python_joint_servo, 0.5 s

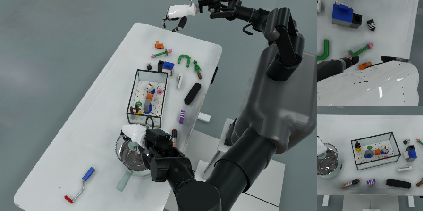R joints 22 -48 75 80 -115 19 13, 485 -347 203, 28 44 -85, 90 20 39, 37, tips -29 95 192, -31 166 205, -32 117 142, -51 122 141, -69 129 139. L joints -108 68 43 -118 108 -5 13, 365 275 170, 19 19 -96, 68 -73 -1, 30, tips 12 99 199, 12 160 209, 20 115 147, 38 118 146, 56 125 146. Camera 148 525 1002, 21 -46 -86, -91 -41 0
right.servo_j([0.385, -0.839, 1.313, 1.392, -2.010, 0.324, 0.227])
right.gripper.move(0.037)
right.move_thumb(-0.029, 0.095, 0.192)
right.move_index(-0.031, 0.166, 0.205)
right.move_middle(-0.032, 0.117, 0.142)
right.move_ring(-0.051, 0.122, 0.141)
right.move_little(-0.069, 0.129, 0.139)
left.servo_j([-1.885, 1.185, 0.753, -2.059, 1.892, -0.081, 0.225])
left.gripper.move(0.030)
left.move_thumb(0.012, 0.099, 0.199)
left.move_index(0.012, 0.160, 0.209)
left.move_middle(0.020, 0.115, 0.147)
left.move_ring(0.038, 0.118, 0.146)
left.move_little(0.056, 0.125, 0.146)

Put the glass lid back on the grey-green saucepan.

right.gripper.move(0.040)
right.move_thumb(-0.029, 0.096, 0.192)
right.move_index(-0.031, 0.165, 0.205)
left.servo_j([-1.855, 1.219, 0.781, -2.108, 1.943, -0.054, 0.269])
left.gripper.move(0.000)
left.move_index(0.012, 0.159, 0.209)
